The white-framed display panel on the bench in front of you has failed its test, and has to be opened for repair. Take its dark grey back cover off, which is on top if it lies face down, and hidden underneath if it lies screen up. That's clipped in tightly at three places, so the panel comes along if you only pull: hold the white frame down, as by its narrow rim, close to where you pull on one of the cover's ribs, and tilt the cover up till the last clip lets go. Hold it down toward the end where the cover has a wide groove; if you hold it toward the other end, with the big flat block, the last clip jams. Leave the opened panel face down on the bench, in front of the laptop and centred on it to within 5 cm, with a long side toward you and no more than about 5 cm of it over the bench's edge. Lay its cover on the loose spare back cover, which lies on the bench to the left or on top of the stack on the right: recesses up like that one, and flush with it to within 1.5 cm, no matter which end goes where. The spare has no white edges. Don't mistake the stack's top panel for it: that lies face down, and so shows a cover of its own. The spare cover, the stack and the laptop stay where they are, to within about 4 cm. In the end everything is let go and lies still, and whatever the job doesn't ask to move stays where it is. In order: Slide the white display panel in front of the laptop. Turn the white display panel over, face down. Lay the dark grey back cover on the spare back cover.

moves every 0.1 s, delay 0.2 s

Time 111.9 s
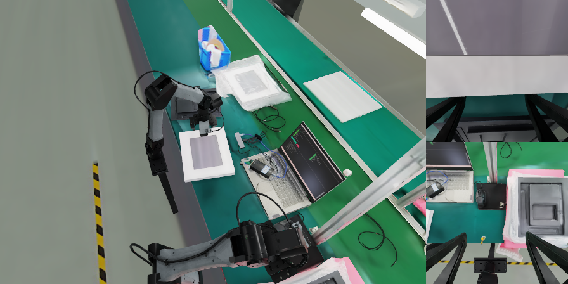C553 R544693295544588517535501406098 L483766470497600507401498484098

L509502434481501495500
L508502435481501495500
L507504431481501495500
L507501429482500496500
L506498432481499496500
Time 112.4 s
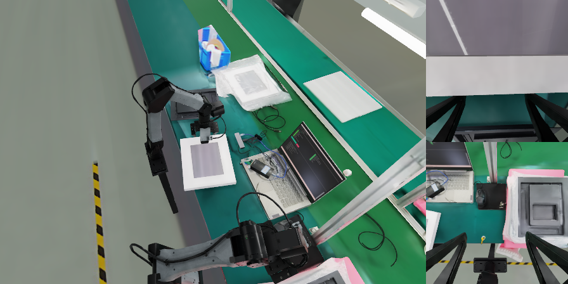C553 R544693295544588517535501406098 L485766459498600506401499486098

L506497429480498496500
L505495429481498497500
L504497435482498497500
L503500434482498497500
L503502432483498498500
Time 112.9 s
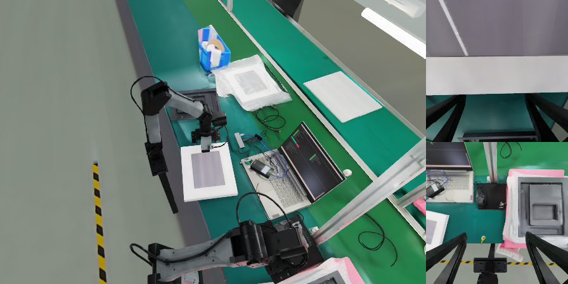C553 R544693295544588517535501406098 L487765443500600505401500488098

L502501436483498499500
L502501430480497499500
L502499425479497500500
L503501422478498499500
L502500426477497499500
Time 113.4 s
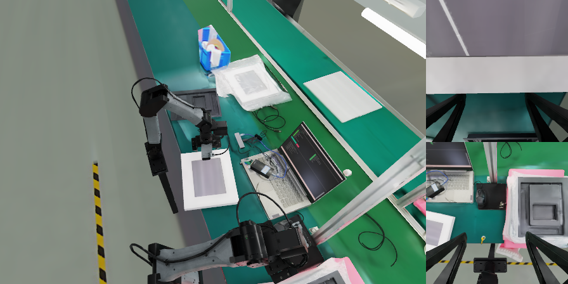C553 R544693295544588517535501406098 L488765435500599511401502489098

L501497430476496500500
L502495428478496501500
L502492430478497501500
L505489416477498500500
L506490425478497500500
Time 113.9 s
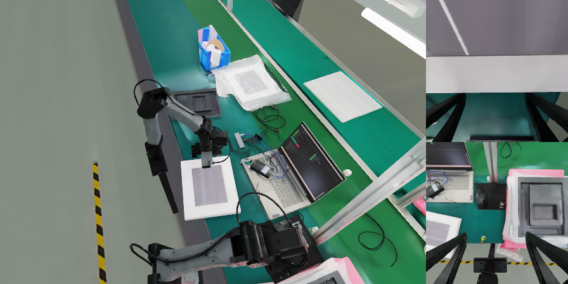C553 R544693295544588517535501406098 L488765424501600510401502488098

L505492434479497501500
L506495445483497501500
L507495441484498501500
L507494443483498501500
L506493446482498501500
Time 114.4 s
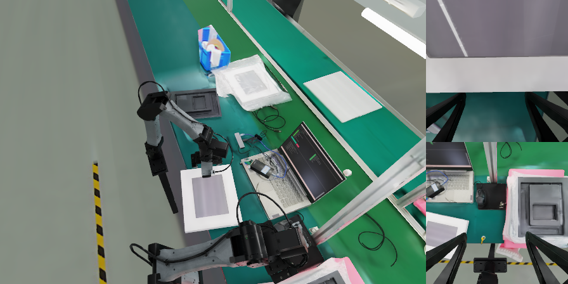C553 R544693295544588517535501406098 L489764409502600507401502487098

L506491451481499500500
L505490456480499500500
L503489469481500500500
L501488480481500500500
L500481489482500500500
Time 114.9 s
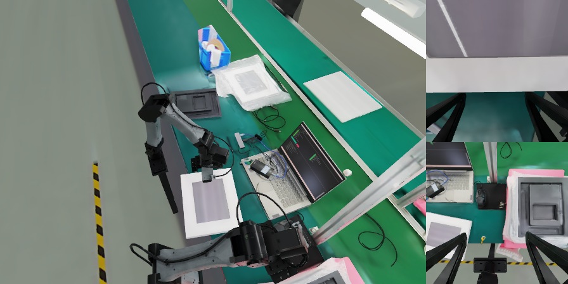C553 R544693295544588517535501406098 L489764405501600507401502486098

L499474497483501500500
L499456499486502499500
L502444502490502497500
L511453498492502494500
L515470496494502492500
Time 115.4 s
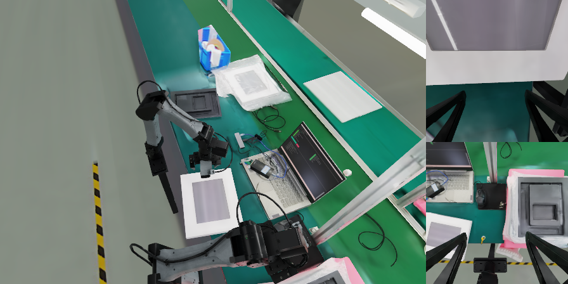C553 R544693295544588517535501406098 L485756406495600495401494485098

L509486497495502495500
L506491498496501496500
L500500500500500500500
L500500500
hold
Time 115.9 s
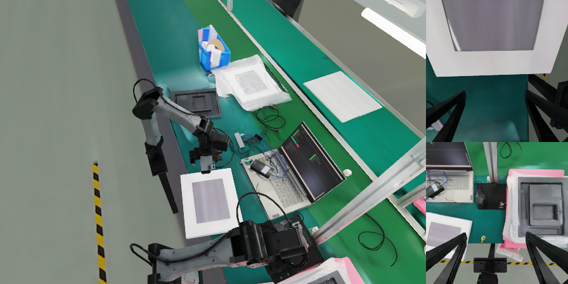C553 R544693295544588517535501406098 L487752405498600493401497485098

hold
L501498501
L501498501
L501498501
L501498501
L501498501
L501498500
hold
L501498500
L501498500
L501498500
L501498500
L502498500
L501498500
L502499500
L502499500
L501499500
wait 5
L495492488498499493500
L490485476496497487500
L486486475496497487500
L480489474496495489500
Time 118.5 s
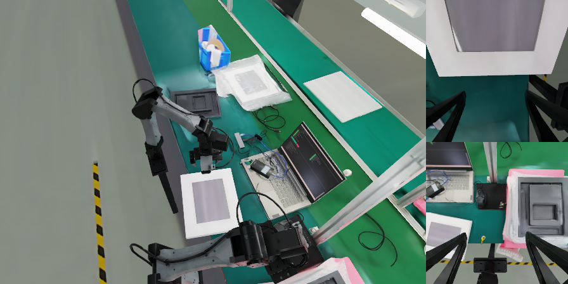C553 R544693295544588517535501406098 L488749402507599491401505486098

L479492474497493488500
L481495478497493490500
L482493478497491489500
L481494476497490488500
L483496481498491490500
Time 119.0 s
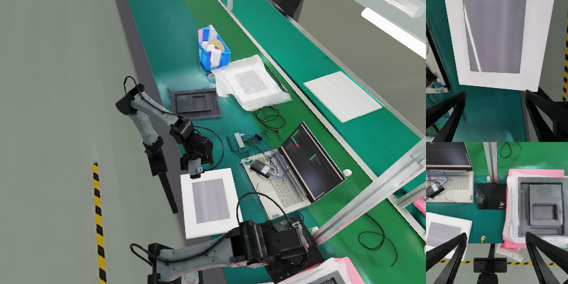C553 R544693295544588517535501406098 L482741390528595483405525483098

L483499483499490488500
L482502482501490484500
L478508481505491481500
L479511486507490479500
L482514490509490477500
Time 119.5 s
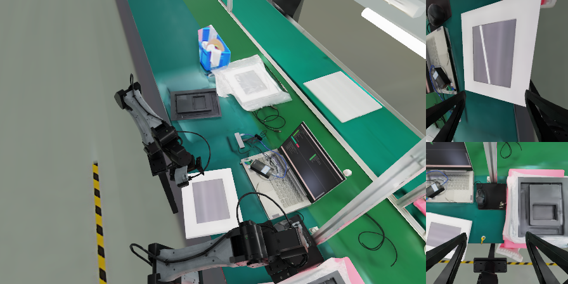C553 R544693295544588517535501406098 L472737376546586479412543481098

L484515492510489475500
L485516492510489473500
L485514491509490472500
L486512491508491471500
L487508489506492470500
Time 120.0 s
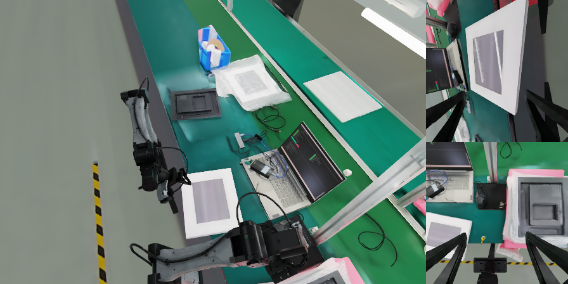C553 R544693295544588517535501406098 L461742367568572490427567488098

L492507484502493470500
L495509481499494471500
L500515485499495474500
L503517487498496477500
L505515490498497480500
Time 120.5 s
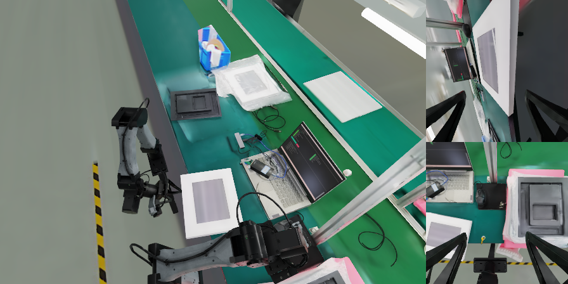C553 R544693295544588517535501406098 L455751363588548504452588497098

L503508492496499486500
L502507492496500488500
L501507493498501489500
L501510494500501490500
L500510496500502491500
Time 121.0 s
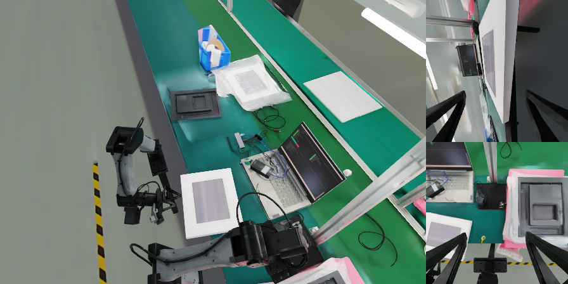C553 R544693295544588517535501406098 L457757361594534509466594496098

L500508495500502492500
L500508495501502492500
L500508496501502492500
L500508496500502492500
L499506497500502494500
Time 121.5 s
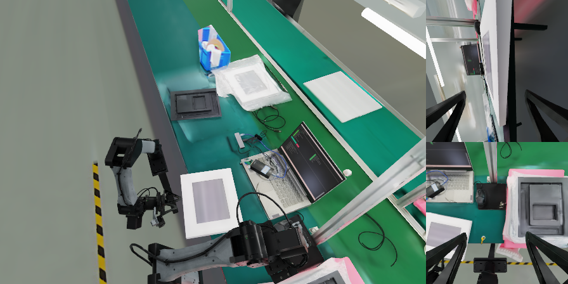C553 R544693295544588517535501406098 L457760360596527511473596499098

L499504497499503495500
L499502497499503496500
L498502498500503497500
L498502498501503497500
L498502499501503497500
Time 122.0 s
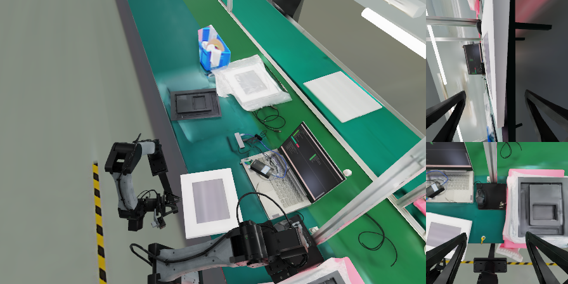C553 R544693295544588517535501406098 L457761360596524511476597498098

L499502499501502498500
hold
hold
hold
hold
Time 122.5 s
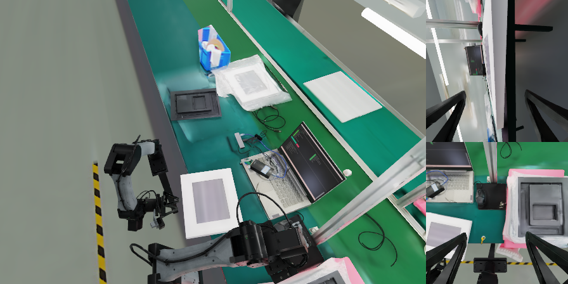C553 R544693295544588517535501406098 L457761359597522509478598498098

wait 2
L513501501501500498500
L526502501501500496500
L535501503503500494500
L538496508509499494500
L531491507511500495500
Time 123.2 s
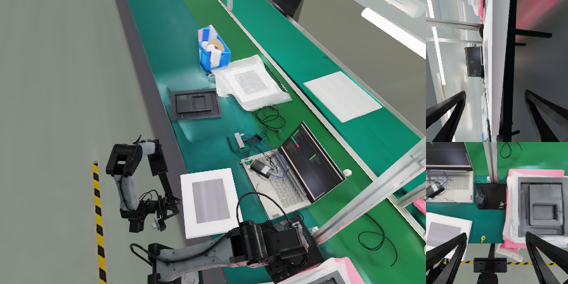C553 R544693295544588517535501406098 L462765358598520508480598491098

L526487505511501496500
L522487505511501497500
L519487507514500497500
L516489508515500498500
L514491507512500499500
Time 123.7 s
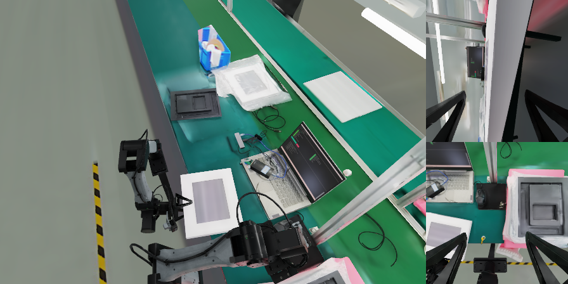C553 R544693295544588517535501406098 L472765357599516507485598490098

L513490507511499500500
L513491507510499500500
L513491506506499500500
L512492507507499500500
L509492508508499501500
